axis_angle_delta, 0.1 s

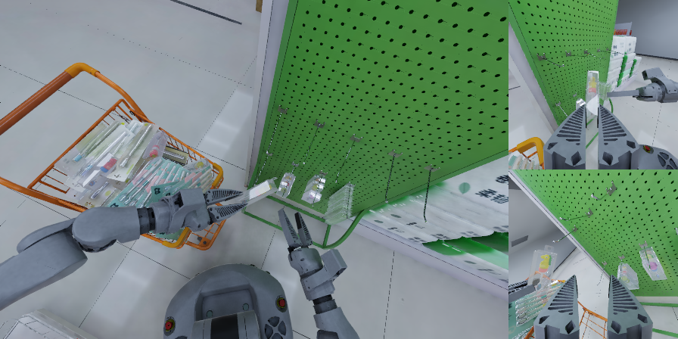R 457 -254 768, 97 8 -23, -9 -77 -64, 77. L 507 -93 846, 20 -86 -47, -97 -23 1, 27. Base. Camera 342 -63 1431, 40 -13 -91, -15 -99 8

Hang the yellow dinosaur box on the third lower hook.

right position: 0.1 3.1 3.8; rotation: 0.80 -0.22 0.57 8.4; gripper: 7.8
left rotation: -0.01 0.27 -0.96 0.1; gripper: 0.0
base: 0.0 0.0 0.0
